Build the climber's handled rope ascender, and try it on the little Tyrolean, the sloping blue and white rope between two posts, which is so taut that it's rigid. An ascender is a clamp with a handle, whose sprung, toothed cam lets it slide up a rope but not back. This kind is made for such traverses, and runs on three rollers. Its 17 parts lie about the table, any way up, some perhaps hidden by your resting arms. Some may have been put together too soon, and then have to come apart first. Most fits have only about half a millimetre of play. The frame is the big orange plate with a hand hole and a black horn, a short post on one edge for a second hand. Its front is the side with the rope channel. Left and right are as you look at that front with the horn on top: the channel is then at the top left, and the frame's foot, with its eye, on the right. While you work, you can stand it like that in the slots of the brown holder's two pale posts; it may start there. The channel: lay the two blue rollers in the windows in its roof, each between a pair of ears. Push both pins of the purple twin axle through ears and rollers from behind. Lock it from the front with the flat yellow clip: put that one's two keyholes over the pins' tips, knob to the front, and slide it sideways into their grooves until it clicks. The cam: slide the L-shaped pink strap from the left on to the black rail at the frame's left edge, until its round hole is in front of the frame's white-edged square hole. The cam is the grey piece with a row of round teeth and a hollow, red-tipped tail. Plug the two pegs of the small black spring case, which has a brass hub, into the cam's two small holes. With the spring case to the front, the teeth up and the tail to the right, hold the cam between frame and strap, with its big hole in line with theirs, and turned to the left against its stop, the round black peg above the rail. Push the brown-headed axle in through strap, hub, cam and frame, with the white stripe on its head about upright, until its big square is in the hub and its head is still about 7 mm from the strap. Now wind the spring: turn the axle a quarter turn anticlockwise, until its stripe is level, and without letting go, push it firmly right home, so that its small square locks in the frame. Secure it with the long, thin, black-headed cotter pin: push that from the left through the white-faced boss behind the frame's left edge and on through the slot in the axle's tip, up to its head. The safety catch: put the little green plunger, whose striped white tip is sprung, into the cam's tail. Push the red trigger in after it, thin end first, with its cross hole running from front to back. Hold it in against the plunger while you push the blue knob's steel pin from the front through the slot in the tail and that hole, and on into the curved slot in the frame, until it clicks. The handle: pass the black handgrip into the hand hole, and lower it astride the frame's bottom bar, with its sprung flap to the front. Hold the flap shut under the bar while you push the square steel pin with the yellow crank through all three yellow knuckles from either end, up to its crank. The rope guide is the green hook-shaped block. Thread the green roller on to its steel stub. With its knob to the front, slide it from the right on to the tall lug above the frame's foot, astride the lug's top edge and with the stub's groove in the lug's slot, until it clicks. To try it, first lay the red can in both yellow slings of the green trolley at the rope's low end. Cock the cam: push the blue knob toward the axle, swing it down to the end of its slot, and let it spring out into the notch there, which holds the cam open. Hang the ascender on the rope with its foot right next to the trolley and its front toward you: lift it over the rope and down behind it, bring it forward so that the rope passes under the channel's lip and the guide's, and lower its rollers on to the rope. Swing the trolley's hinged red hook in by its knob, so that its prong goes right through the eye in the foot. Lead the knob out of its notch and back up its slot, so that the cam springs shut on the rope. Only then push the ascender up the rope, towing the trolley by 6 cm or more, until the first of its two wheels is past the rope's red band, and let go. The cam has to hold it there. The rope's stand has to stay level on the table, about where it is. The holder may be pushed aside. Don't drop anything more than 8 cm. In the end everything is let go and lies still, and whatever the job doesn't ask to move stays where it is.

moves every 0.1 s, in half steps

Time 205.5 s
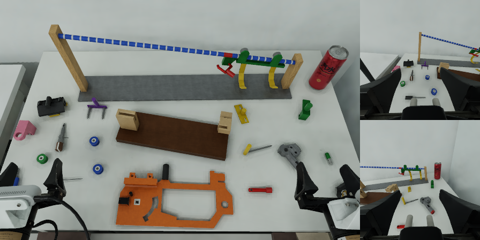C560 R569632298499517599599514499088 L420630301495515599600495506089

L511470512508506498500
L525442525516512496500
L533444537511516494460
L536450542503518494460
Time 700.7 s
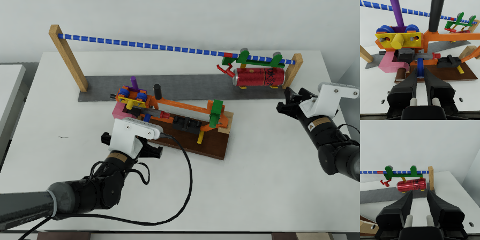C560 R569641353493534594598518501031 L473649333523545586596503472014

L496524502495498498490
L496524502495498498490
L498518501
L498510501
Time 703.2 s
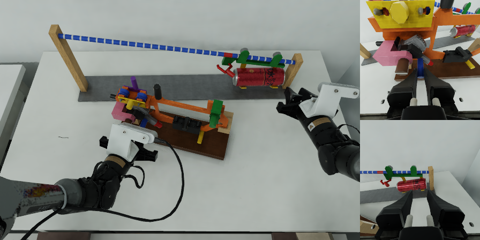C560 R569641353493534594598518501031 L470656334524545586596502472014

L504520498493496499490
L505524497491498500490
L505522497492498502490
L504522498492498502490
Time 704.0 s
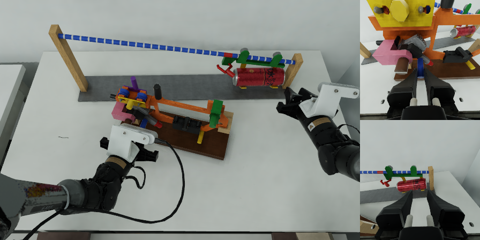C560 R569641353493534594598518501031 L470656334524544586596501473014

L504520498492500502490
L504520498492500502490
L504520498492500502490
L504520498492500502490
L504520498492500502490
L504520498492500502490
L504520498492500502490
L500510500496500500490
L498500501500500500490
L498502501500500500515
L498502501500498500515
L500502500498498501510
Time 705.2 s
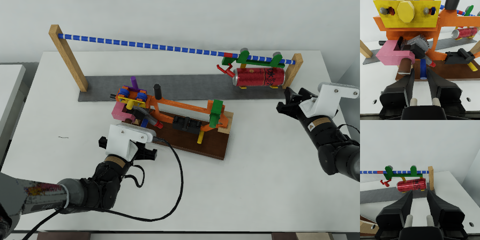C560 R569641353493534594598518501031 L469656335523544587597501475028

L506504494
L508504494
L511504494
L505506479495504503500
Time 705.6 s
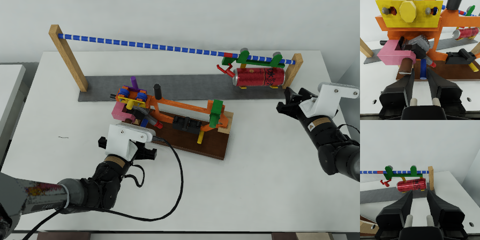C560 R569641353493534594598518501031 L468656335522544587597501475028

L499506469495504503500
L495506464493504504500
L495508464493504504500
L497508472494504506500
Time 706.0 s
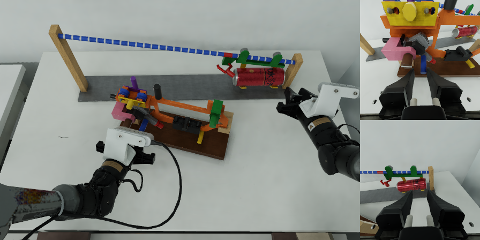C560 R569641353493534594598518501031 L468656331522545587597501475028

L500494475499504503500
L502480474502504499500
L502484478
L503494485
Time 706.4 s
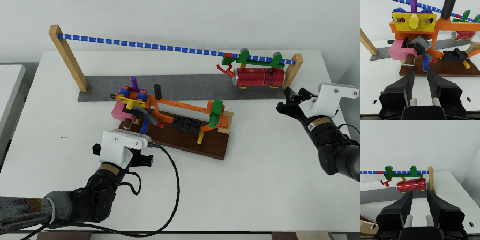C560 R569641353493534594598518501031 L466653329521544588597499477028

L505504488497506504500
L510506488497508504500
L508506489497508504500
L508506489497508504500
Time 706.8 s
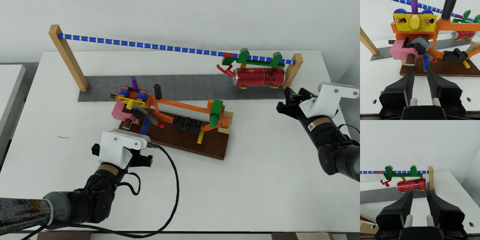C560 R569641353493534594598518501031 L466653329521544587597500477028

L509506491499506503500
L508502494
L505502497
hold
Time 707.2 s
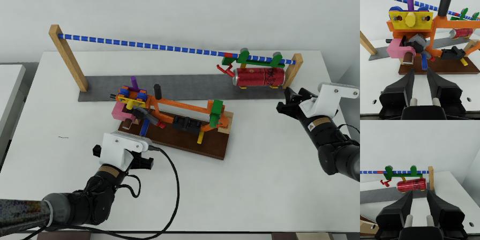C560 R569641353493534594598518501031 L467653328523545587597500474028

hold
hold
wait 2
L507502510498500501500
L514504518496500500500
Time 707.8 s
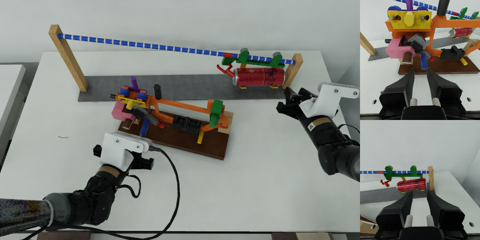C560 R569641353493534594598518501031 L468653328523545586596501474028

L516504521
L515506519
L512508519496500500500
L507506514
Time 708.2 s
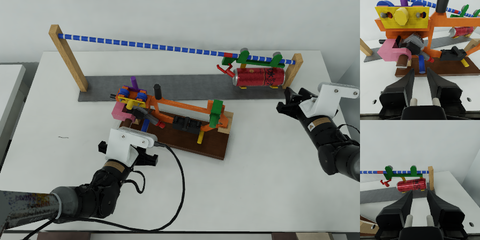C560 R569641353493534594598518501031 L470655331523546586596501473028

L507504512
L507504512496498502500
L507502512
L507502512
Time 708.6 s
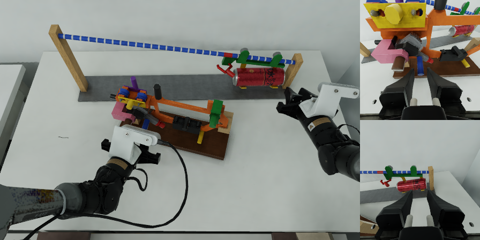C560 R569641353493534594598518501031 L471655332523547585596502472028

L503502510
L500502509
L498500510
L498500508
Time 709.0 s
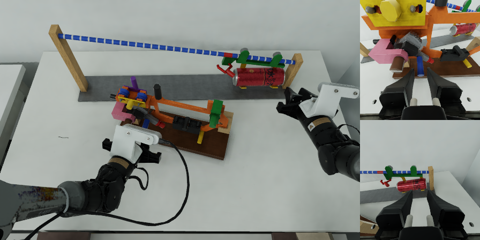C560 R569641353493534594598518501031 L471656333523548585596502473028

L499498507
L500496504
L501496506
L500496504
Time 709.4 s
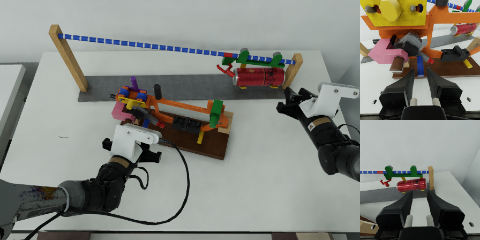C560 R569641353493534594598518501031 L472656333523548585596502473028

L500496504
hold
hold
hold
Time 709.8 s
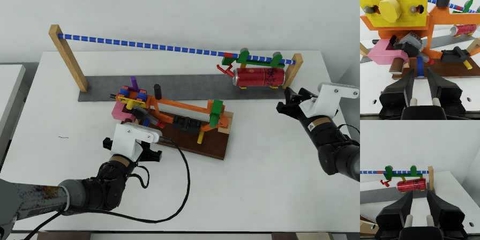C560 R569641353493534594598518501031 L472656333522548585596501474028

hold
L500498500500500500478
L500498500500500500478
L500498500500500500491
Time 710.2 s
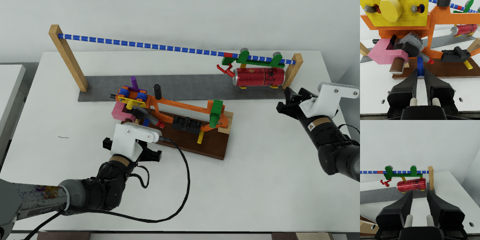C560 R569641353493534594598518501031 L472656333522548585597501474014

L500498500500500500493
L500498500500500500493
L500498500500500500493
hold
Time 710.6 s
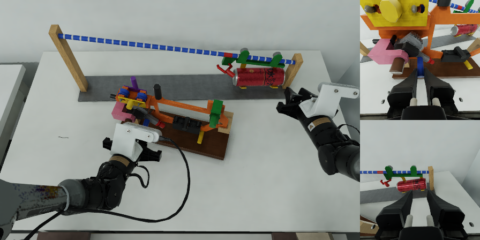C560 R569641353493534594598518501031 L472656333522549584597501474014

hold
L493494504503500501490
L484488508504500500490
L481494508
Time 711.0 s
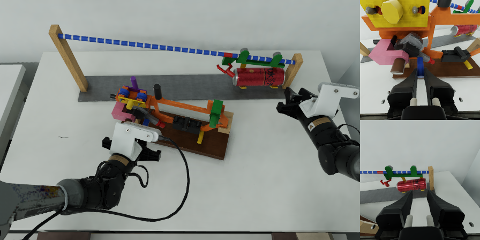C560 R569641353493534594598518501031 L471656333523549584596502473013

L480500509
L478504509
L477508508
L475512509501494497490
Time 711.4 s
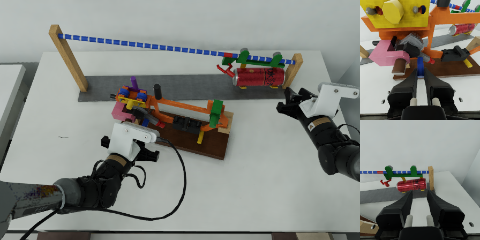C560 R569641353493534594598518501031 L471656334525548584595502470013

L475514509499494498490
L479512507499492498490
L480510506499492498490
L480510506499492498490
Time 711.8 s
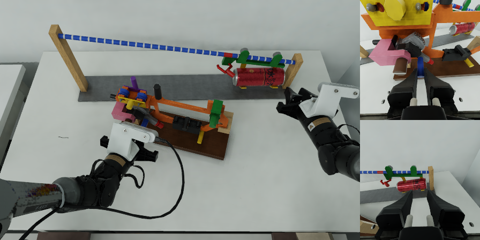C560 R569641353493534594598518501031 L470657334526548584595502470014

L480510506499492498490
L480508506500492500490
L480508506500492500490
L484506504500494500490
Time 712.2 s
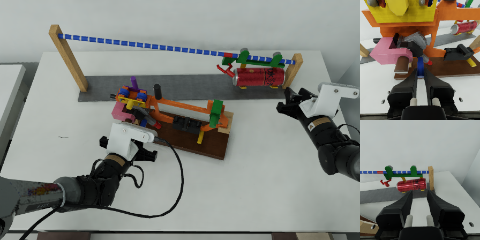C560 R569641353493534594598518501031 L469658334524549584596502471014

L488502502
L492498502
L496496502
L499496503
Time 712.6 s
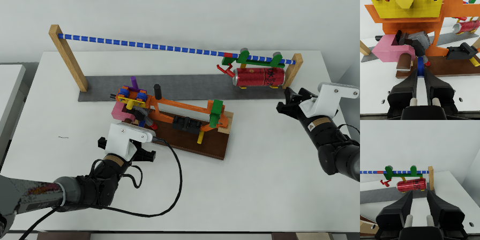C560 R569641353493534594598518501031 L468658334523549584596502472013

L499496503
L499496503
L499496503
L499496503
L499496503
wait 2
L505498502504500498490
L510498502
L512500501
L512502498
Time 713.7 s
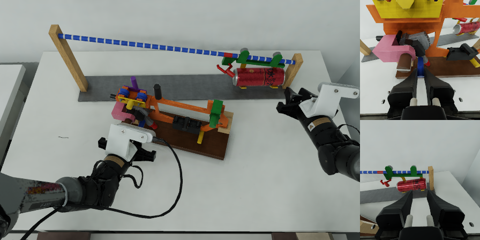C560 R569641353493534594598518501031 L468658334523548585596502473013

L514508497
L515512494498502501490
L515512494
L515510494
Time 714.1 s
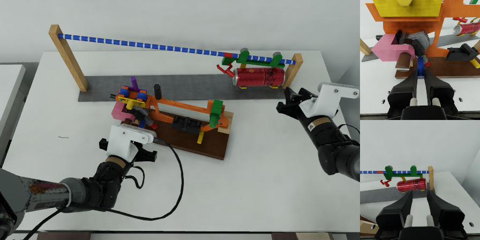C560 R569641353493534594598518501031 L468659334522547586597501475013

L513510495
L513510495496504502490
L513510495496504502490
L513510495496504502490
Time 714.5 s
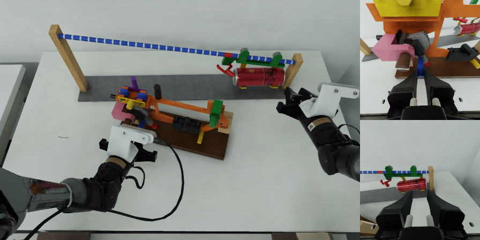C560 R569641353493534594598518501031 L468659334522546586597501475013

L513508495496506500490
L513508495496506500490
L512508496496504502490
L509508495
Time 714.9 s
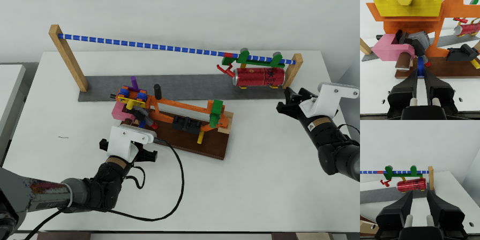C560 R569641353493534594598518501031 L468659334521546586597501475013

L510508497496504502490
L510508497496504502490
L510508497496506502490
L512508496496506502490
L510508497496504502490
L509508495496504502490
L509508495496504502490
L512508496496506502490
L509510495492506502490
L508514494488506504490
L506512494488504504490
L506512494488506504490
L506510494489506506490
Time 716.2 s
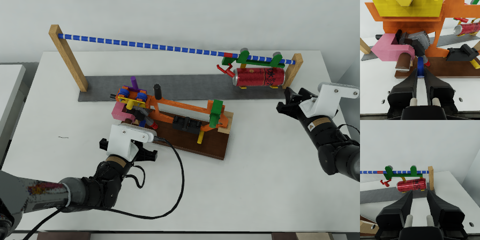C560 R569641353493534594598518501031 L469659334522548585597500475013

L505510493489506506490
L505510493489506506490
L505508493491506505490
L505508493490506503490
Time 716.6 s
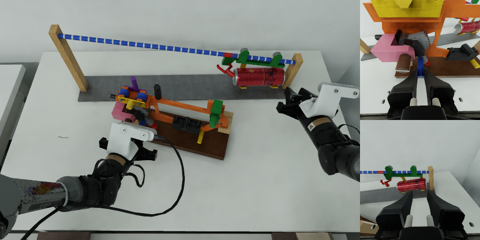C560 R569641353493534594598518501031 L469658334522550584597501475013

L505508493490506503490
L503506494491506505490
L500502496494506506490
L499500494494506506490
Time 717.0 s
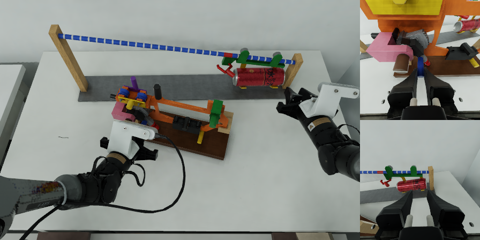C560 R569641353493534594598518501031 L469659334522553582596500473013

L499500494493504504490
L497498495495504503490
L497498495495504503490
L497498495496504505490
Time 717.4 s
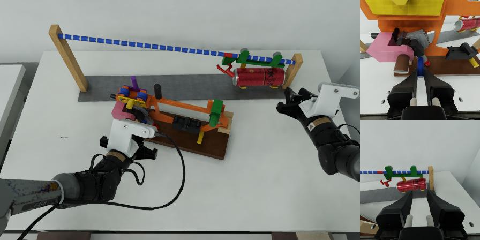C560 R569641353493534594598518501031 L469659334523555580596500473013

L497498495496504505490
L496492497499504503490
L497486499
L500488500503502501490
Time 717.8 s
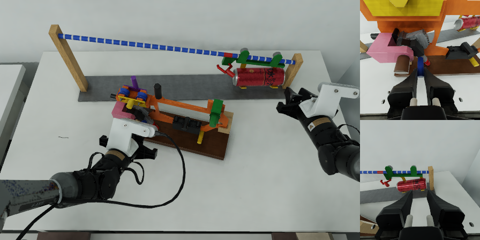C560 R569641353493534594598518501031 L469659334523556579596500472013

L504490498
L504492498
L505494497
L505498497
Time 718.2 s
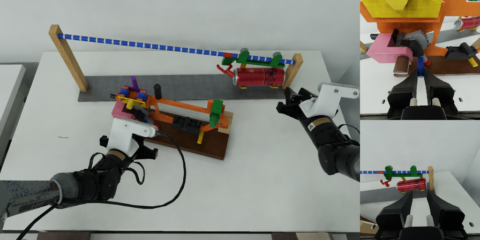C560 R569641353493534594598518501031 L469658334523556580596500473013

L506502494
L504502495
L503502496
L503502496
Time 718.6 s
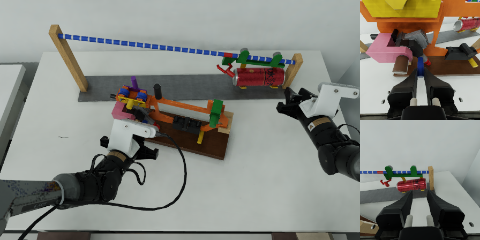C560 R569641353493534594598518501031 L470658334522555580596500473013

L504502495
L503502496
L503502496
L503500496
L503502496
L503502496
L501500497499504503515
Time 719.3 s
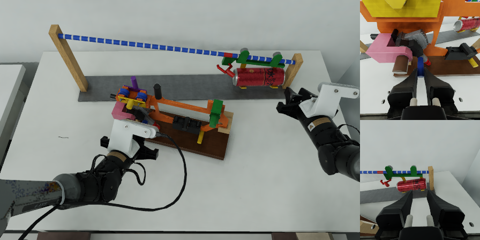C560 R569641353493534594598518501031 L470658334522555581596500473015

L499500498499502503515
L501502497498502501511
hold
hold
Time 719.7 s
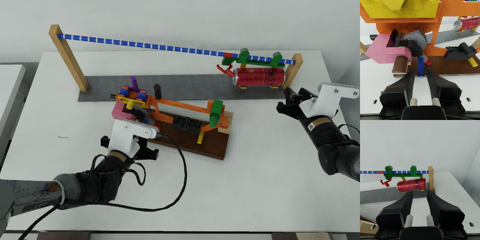C560 R569641353493534594598518501031 L470658334523555581596501472027

hold
L495502482496500500500
L490500473494500501500
L486500469492498502500
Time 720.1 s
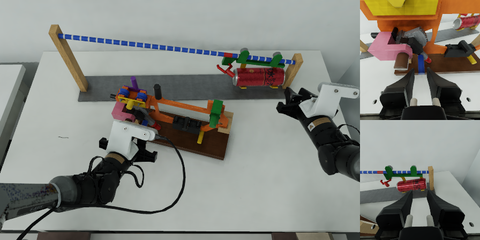C560 R569641353493534594598518501031 L469658332522556580596501472027

L490500472494498501500
L494486476500500500500
L499470480504500498500
L501474486
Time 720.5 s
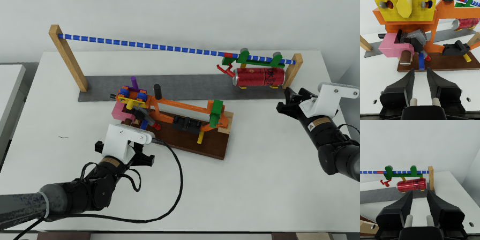C560 R569641353493534594598518501031 L468656329522556580596501472027

L502488490
L501502493
L503504494
L503504494
L503504494
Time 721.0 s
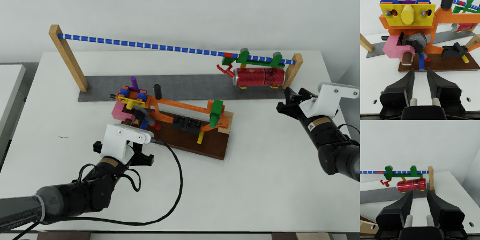C560 R569641353493534594598518501031 L468654328522555580596501473027

L503504496
L501502497
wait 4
L493500483498500501500
L487500466494498501500
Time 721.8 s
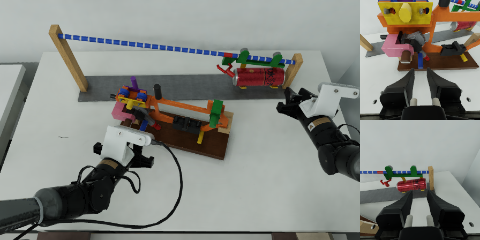C560 R569641353493534594598518501031 L467654327523556580596501472027

L510480454491508496510
L534458448493520490510
L557424470500532482505
L571398494508538477500
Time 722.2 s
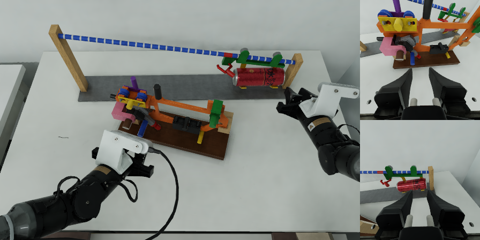C560 R569641353493534594598518501031 L472646320535555576592493462037

L562390515513534482500
L547394525514530488500
L518410534513522500500
L495422541511514508500
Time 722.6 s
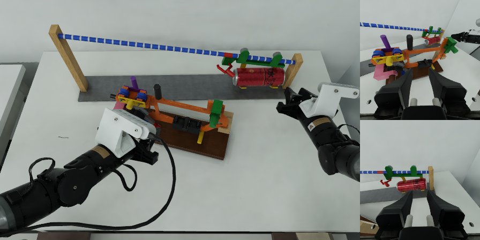C560 R569641353493534594598518501031 L479630324550547573585492447037

L470412559520502512500
L456394575529494512500
L481428567522494507500
L508468550512498501500
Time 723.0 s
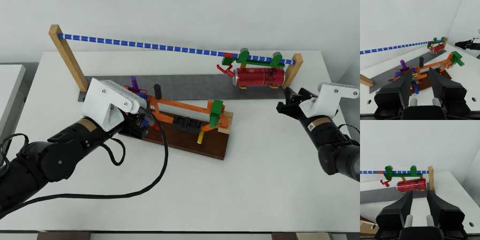C560 R569641353493534594598518501031 L475617333547542578585502447037

L525514530497502499500
L527534522491502500500
L517522516
L509504513
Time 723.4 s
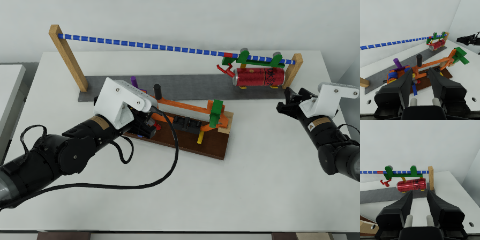C560 R569641353493534594598518501031 L478623335547547575584503446037

L505490513
L505488513503498494500
L505488513503498494500
L503490510
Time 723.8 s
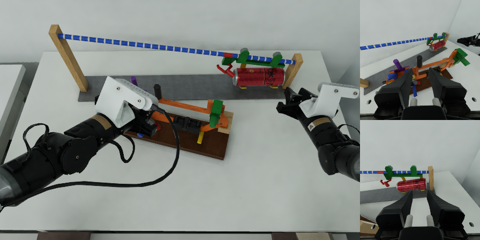C560 R569641353493534594598518501031 L479622336547546576585502447037

L501492506
L502494504
hold
hold
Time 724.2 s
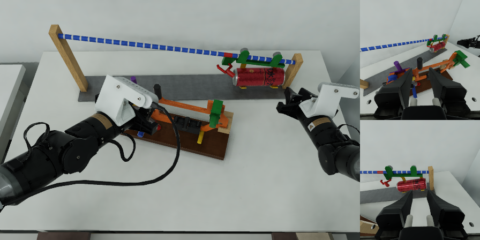C560 R569641353493534594598518501031 L479622336547545576585501447037

hold
hold
L510494515506500499500
L518488529510500497500
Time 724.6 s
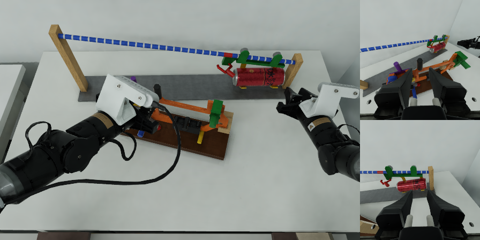C560 R569641353493534594598518501031 L479621337547544576585501447037

L520498534508498498500
L517508532
L510510519
L508512516497500499500
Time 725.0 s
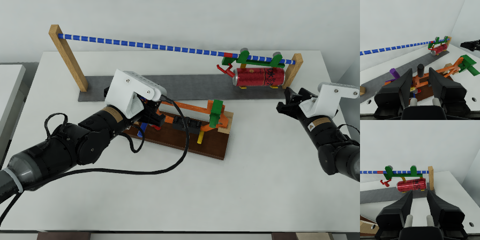C560 R569641353493534594598518501031 L482623342546542578585502448037

L507508514
L507506512
L502506512
L500504513500498500500
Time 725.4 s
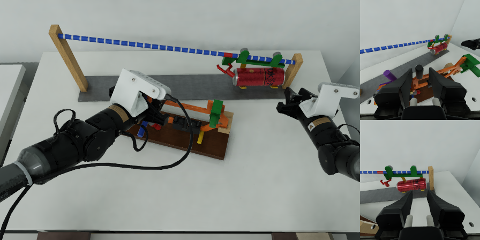C560 R569641353493534594598518501031 L484626344547544577585502447037

L498500510
L498498508
L498498508
L498500508499498498500
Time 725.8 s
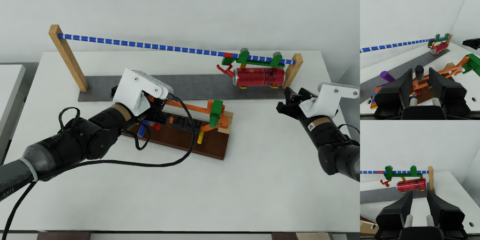C560 R569641353493534594598518501031 L485627345546545576585502447037

L498500508
L495496507499498498463
L496494505502500499463
L496492502502500499478
